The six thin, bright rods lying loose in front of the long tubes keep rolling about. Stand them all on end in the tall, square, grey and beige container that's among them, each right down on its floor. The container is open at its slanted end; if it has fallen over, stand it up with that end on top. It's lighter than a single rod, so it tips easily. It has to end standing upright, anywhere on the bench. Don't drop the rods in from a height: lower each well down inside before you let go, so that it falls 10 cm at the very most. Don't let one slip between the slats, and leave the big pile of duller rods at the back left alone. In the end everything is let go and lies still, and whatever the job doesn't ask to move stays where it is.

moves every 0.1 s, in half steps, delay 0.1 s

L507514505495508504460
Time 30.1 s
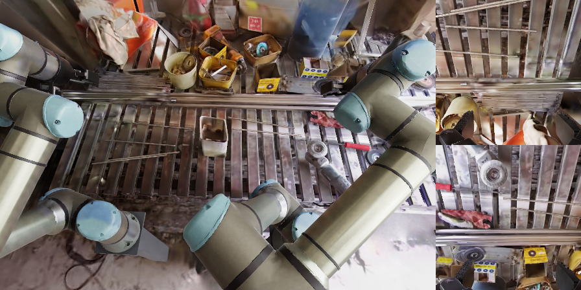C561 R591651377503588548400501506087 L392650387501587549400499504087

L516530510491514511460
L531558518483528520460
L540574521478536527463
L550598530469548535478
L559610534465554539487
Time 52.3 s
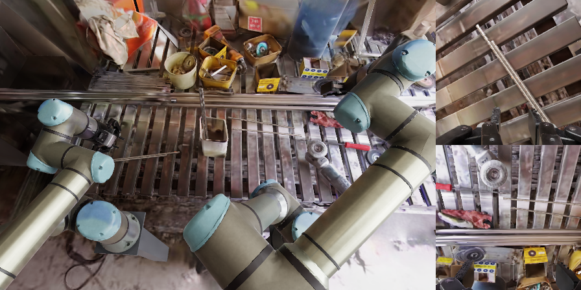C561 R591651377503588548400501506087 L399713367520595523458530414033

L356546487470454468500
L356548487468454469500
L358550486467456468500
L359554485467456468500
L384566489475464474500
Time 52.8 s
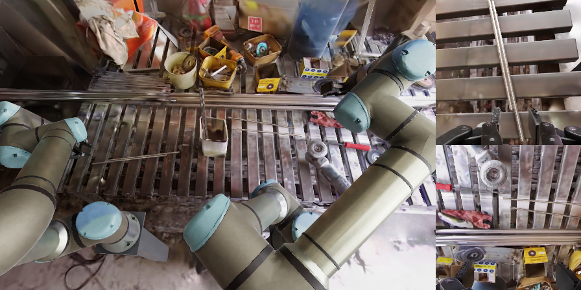C561 R591651377503588548400501506087 L367724364538592509497512401033

L411578493480472480500
L455570497489486491500
L476552500496492495500
L496524501
L499512498
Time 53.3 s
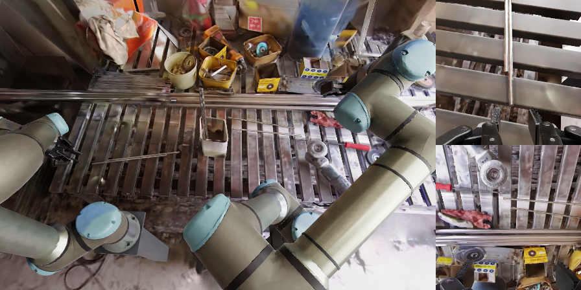C561 R591651377503588548400501506087 L352738363547588506513500401033

hold
hold
L513508502
L525516505
L556534509
L577548512
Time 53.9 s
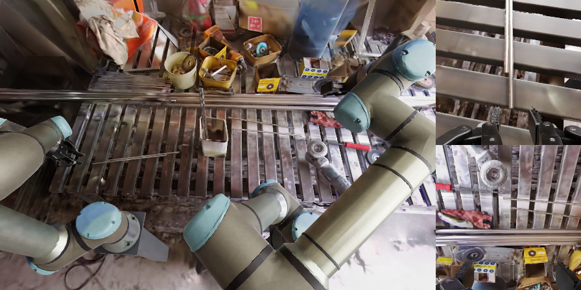C561 R591651377503588548400501506087 L355740363547588506514500401033

L573560511
L550560509
L520548504
L510534502
L500514500500502500466
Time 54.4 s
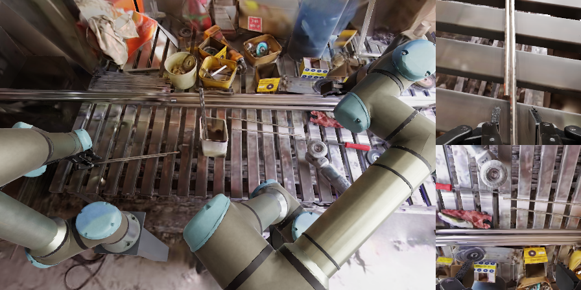C561 R591651377503588548400501506087 L367752365547588507514500401033

L500506500500502500466
L500500500500502500468
L498500501500500500483
L498500501500500500492
L498500501498500501492
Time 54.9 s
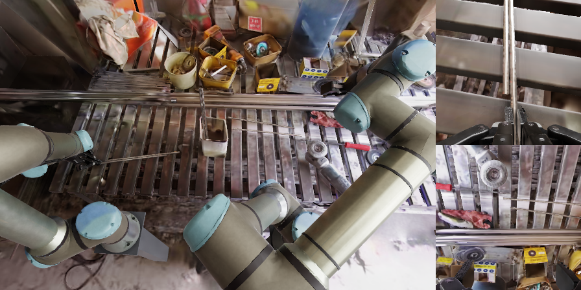C561 R591651377503588548400501506087 L367753365547588506513500401008

L486496499498500501492
L475492495
L447492491
L430496487
L419500486
L423502485
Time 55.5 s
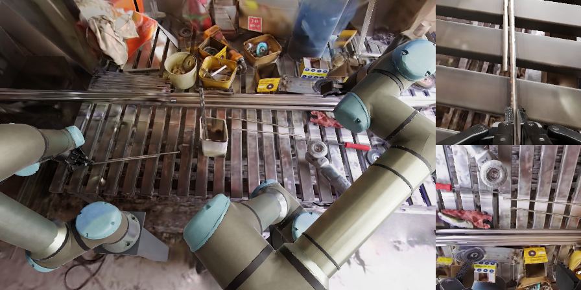C561 R591651377503588548400501506087 L357752363546588505513499401008

L441504490
L457504493
L482504497
L492500499
L500500500
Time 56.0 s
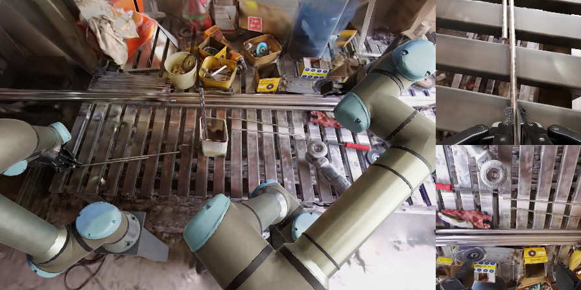C561 R591651377503588548400501506087 L347753361546588505513499401008

hold
L500500500500498500514
L500498500500498500513
L514494501501500502513
L528492502
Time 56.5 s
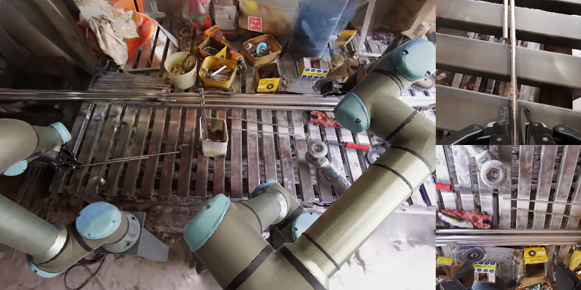C561 R591651377503588548400501506087 L347753361546588506514499401019

L560492508
L580496513
L587500512
L576504511
L551508506
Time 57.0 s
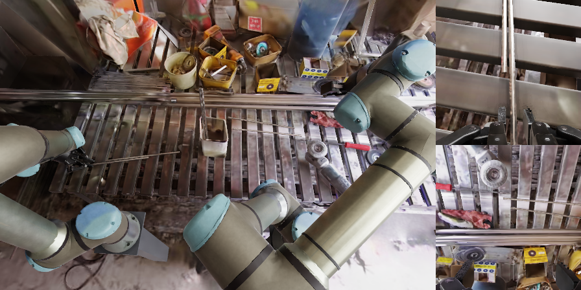C561 R591651377503588548400501506087 L361752363546589506513500401021

L535510504
L514506501500498500478
L508502501499498498479
L502500499499500498480
L502500499500500500493
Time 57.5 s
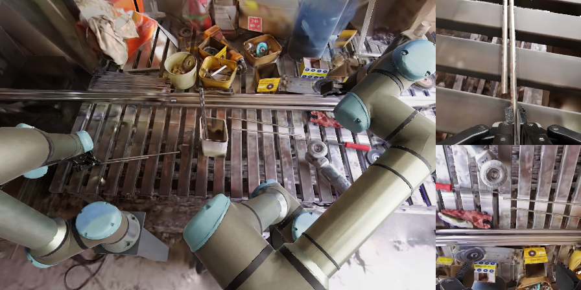C561 R591651377503588548400501506087 L367753364546589506514499401007

L500500500500500500492
L498500501500500500492
hold
hold
hold
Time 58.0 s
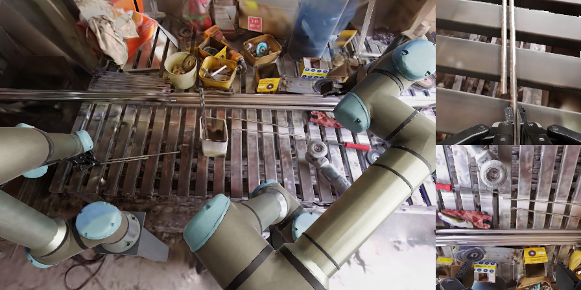C561 R591651377503588548400501506087 L367753364546588506513499401007

hold
L500486500
L500472500
L511432506503504503492
L525406513504508507492
L556386528507518518492
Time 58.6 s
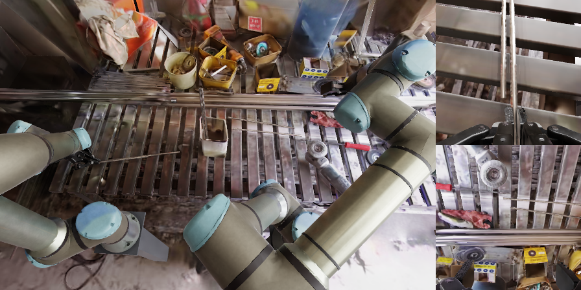C561 R591651377503588548400501506087 L368746364546589505512500401007

L578388538510524526492
L600392545511532530492
L608396544510532533492
L613402542509532532492
L616404539511530530492
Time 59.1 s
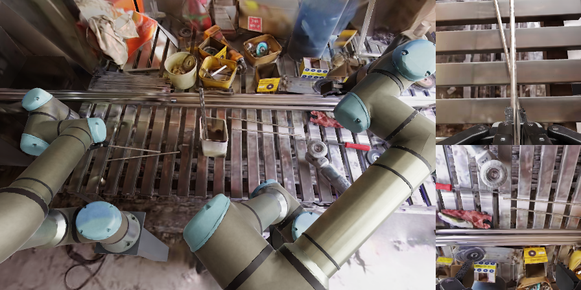C561 R591651377503588548400501506087 L387722373527596504491507401007

L619406536509530529492
L622408534509530529492
L627410530509530529492
L627414527511530528492
L630416524511530528492
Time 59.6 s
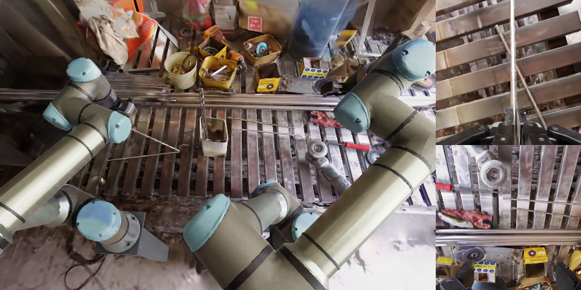C561 R591651377503588548400501506087 L414702380506600507466509406007

L630420522511528528492
L635422518508528527492
L636424516508528527492
L638428512508528527492
L638430509510528526492
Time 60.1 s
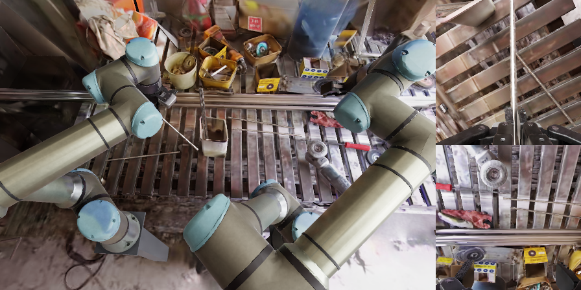C561 R591651377503588548400501506087 L444684385487598515445506417007

L640434505510526526492
L641436504510526526492
L642440501508526527492
L642442498507526526492
L619452497506522522492
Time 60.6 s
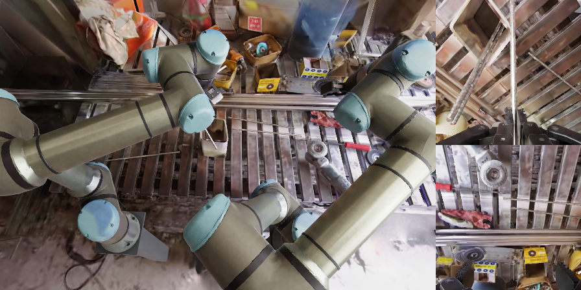C561 R591651377503588548400501506087 L476669386472592526428498430007

L600462495507518518492
L575472495506516513492
L571474494505514512492
L541486496502508509492
L520494499
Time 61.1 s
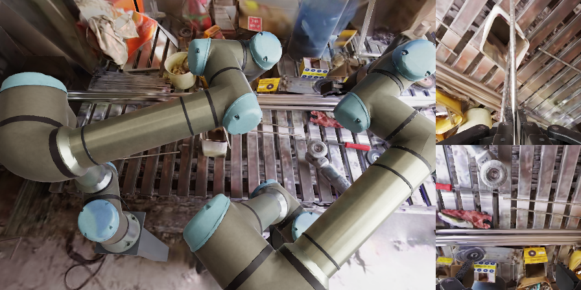C561 R591651377503588548400501506087 L496661385465587534420491440007

hold
hold
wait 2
L494490505507500505492
L489480512514500509492
L477462525528500520492
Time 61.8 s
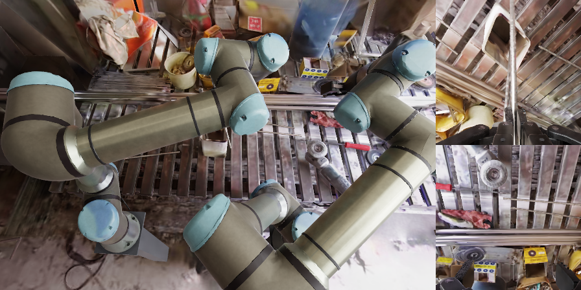C561 R591651377503588548400501506087 L497660385462585537420490440007

L469452535538500528492
L471476531536500529492
L479508521528500523492
L487564506515500511492
L492596499507500505492
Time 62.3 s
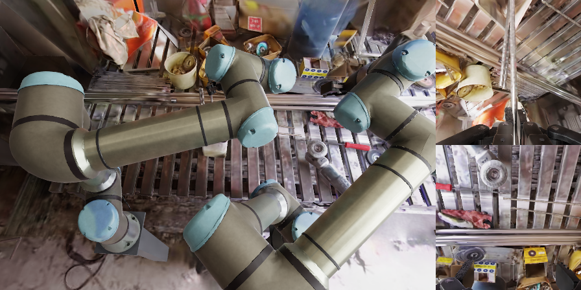C561 R591651377503588548400501506087 L491656391448566554422490438007

L495622497
L494622500494500500492
L493620504492500497492
L491616508489502496492
L492596507490502498492
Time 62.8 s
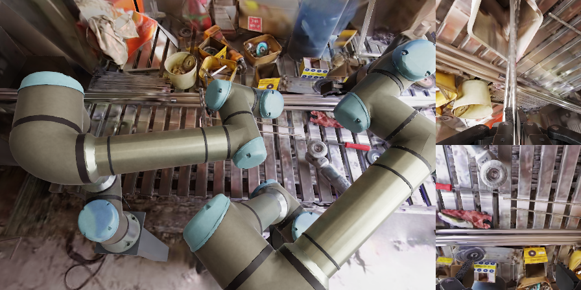C561 R591651377503588548400501506087 L490682391449567554422490438007

L494580505493502501492
L496556501
L496544501
L497522500
L500510500
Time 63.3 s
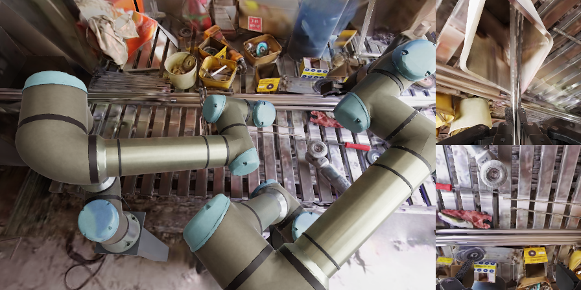C561 R591651377503588548400501506087 L489696392449569552421488439007

hold
hold
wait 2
L500500500500498500514
L500500500500500500512
L506492492500500500512
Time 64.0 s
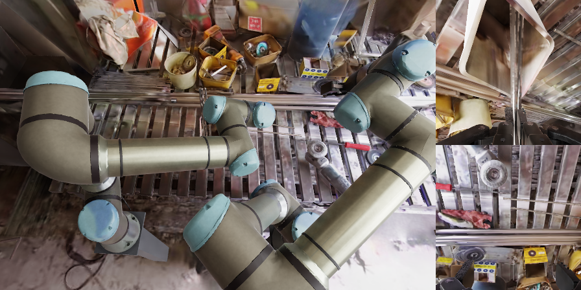C561 R591651377503588548400501506087 L489697392449569551422488439012

L512482487
L528460468500498497500
L538444456499496496500
L519450449495490486514
L493468453493486477514
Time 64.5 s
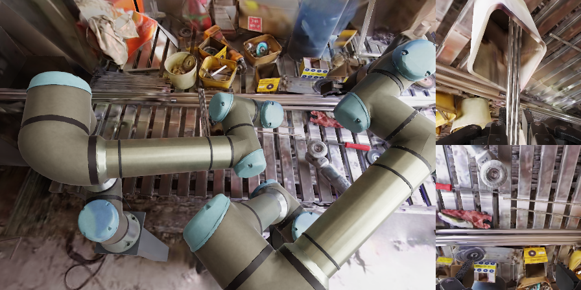C561 R591651377503588548400501506087 L494690386450570550422488438020

L441508466488478462513
L410534475486472454500
L378558485481464445500
L372564484480462441500
L368568485479462439500
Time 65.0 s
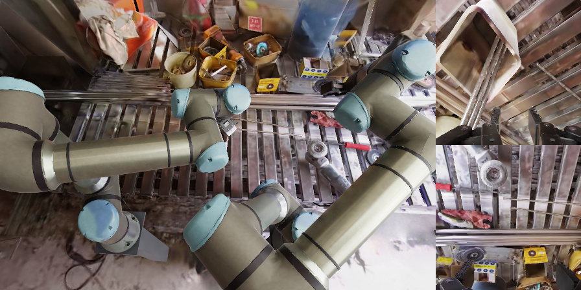C561 R591651377503588548400501506087 L478695380467588533435505424033

L368566485480464441500
L368566485480464441500
L366566487480462441500
L368566485481462439500
L369564487480462441500
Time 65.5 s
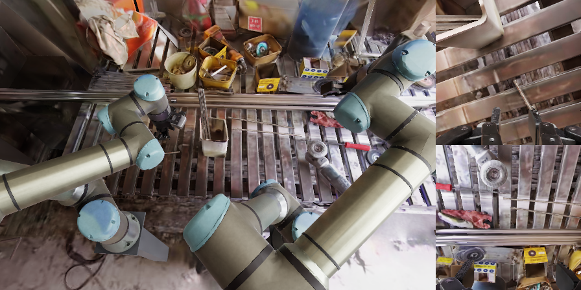C561 R591651377503588548400501506087 L448710377506599514465515407033

L369564487480462441500
L368564488479462439500
L371570486480462441500
L372574487480464441500
L399582490485470455500
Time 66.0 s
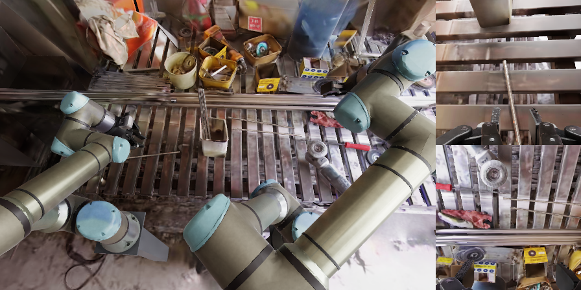C561 R591651377503588548400501506087 L419725374548587507500508400033

L422588493488478465500
L464572495494488484500
L480552496496494490500
L499522498
L499512498
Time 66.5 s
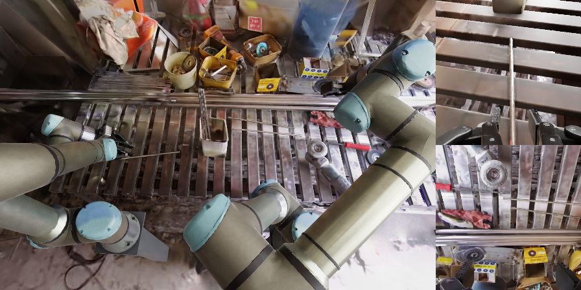C561 R591651377503588548400501506087 L406740373564576509514500401033

hold
hold
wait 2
L496506498498500507500
L493512498498502513500
L483530499497502527500
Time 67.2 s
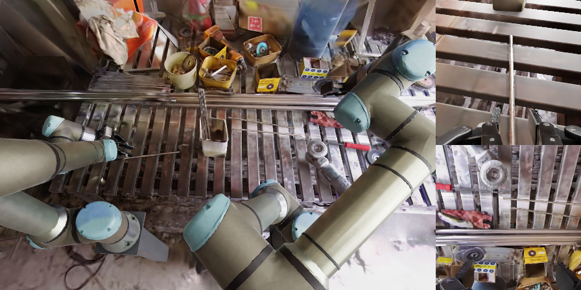C561 R591651377503588548400501506087 L406741372563578508514499401033

L477546498496502535500
L480552499497500530500
L489550499497500518500
L496538498
L499528498
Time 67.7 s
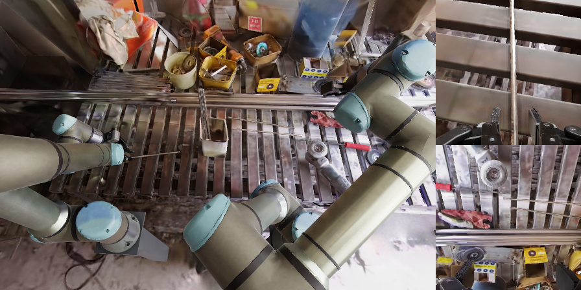C561 R591651377503588548400501506087 L402751372547588506513500401033

L500512500500500500466
L500504500500500500466
L500498500500500500468
L500498500500500500483
L498498501500500500492
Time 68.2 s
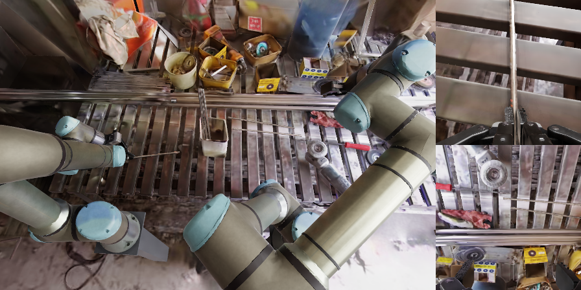C561 R591651377503588548400501506087 L402753372546588506513499401008

L498500501500500500492
L500484503500500500492
L501470502
L508430501503504503492
L514404498504508507492
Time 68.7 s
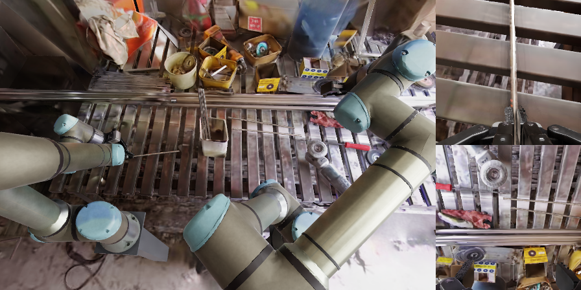C561 R591651377503588548400501506087 L402750372546589505513499401008

L539374496508522522492
L559370491512532532492
L585370494514540538492
L592374499514540538492
L602382507513538536492
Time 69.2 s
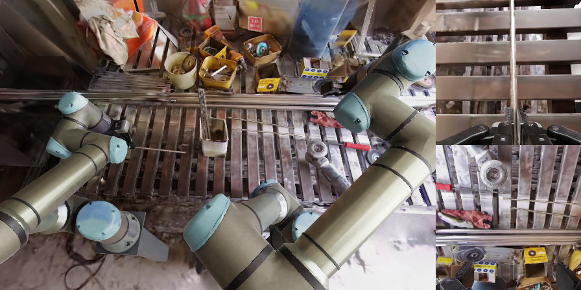C561 R591651377503588548400501506087 L414723371529596504492507401008

L604384510513538536492
L609390516512536535492
L614392518512536535492
L616400521513534534492
L622404521512534532492
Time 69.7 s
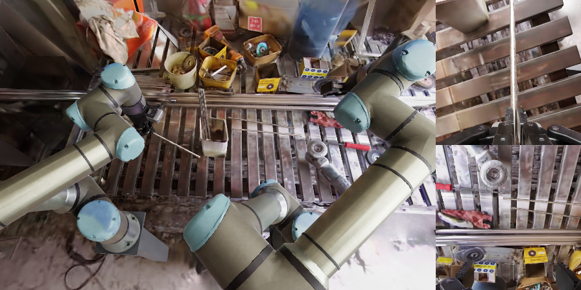C561 R591651377503588548400501506087 L438698373503600509461510408008

L623410523512534532492
L626410523511532530492
L627416524512532532492
L631418526511532530492
L633426525509532532492
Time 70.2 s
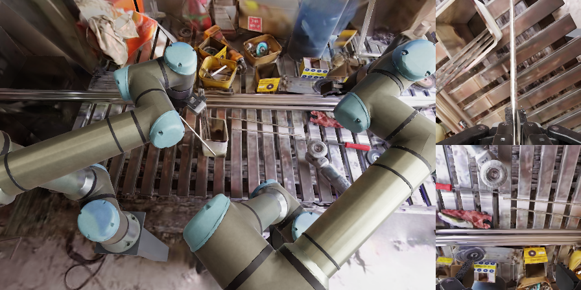C561 R591651377503588548400501506087 L466678379482596521437505422008

L633428525511532530492
L613444520510526526492
L592454518507522520492
L573468513504516517492
L569468512505516514492
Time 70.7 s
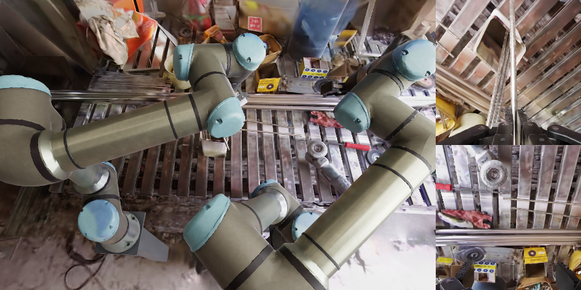C561 R591651377503588548400501506087 L491664383469589532422495437008

L543482507504508510492
L518492503
hold
hold
hold
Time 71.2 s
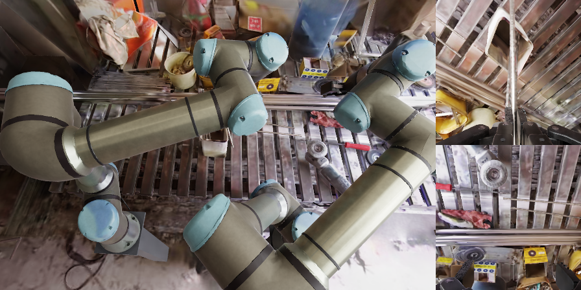C561 R591651377503588548400501506087 L498661385466587535420492441008

L495490507507500505492
L488482513514500509492
L477464525528500520492
L469454535538500528492
L474476531536500529492
L480508523528500523492
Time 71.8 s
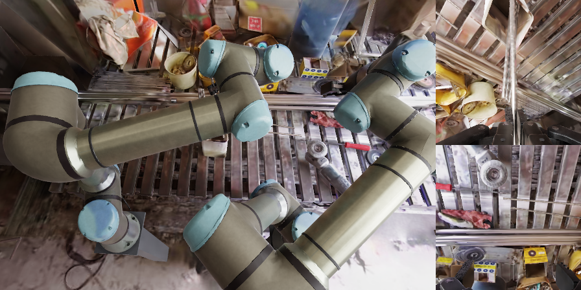C561 R591651377503588548400501506087 L494655389455574549421492439008

L492564507513500512492
L497596500508500506492
L500622497500500500492
L499624498496500498492
L498620504492502497492
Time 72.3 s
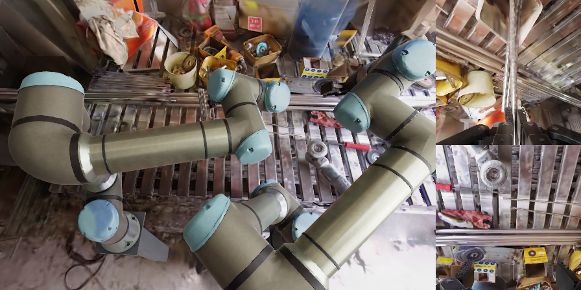C561 R591651377503588548400501506087 L492671391450566556421492439008

L497616505489502496492
L495594507490502498492
L497580505493500498492
L497556503
L498544501
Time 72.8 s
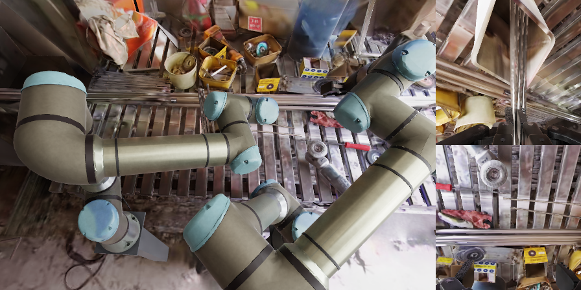C561 R591651377503588548400501506087 L492693392452570552421490440008

L498522501
L498510501
hold
hold
hold
L500502500498500501514
